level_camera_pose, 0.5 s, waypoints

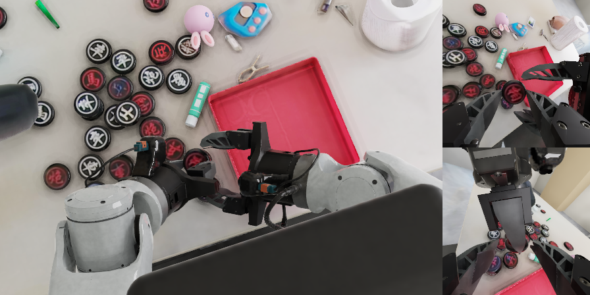R -21 964 125, -86 47 19, 4 -30 95, 62. L -40 967 127, 38 82 43, 92 -39 -8, 42. Camera 1075, 0 99 16, 100 0 0
R495741281414547519504470595062 L490742282538582543592461492042

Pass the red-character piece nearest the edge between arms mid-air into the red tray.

R492742282414547519504470595059 L490742282539582543592461492031
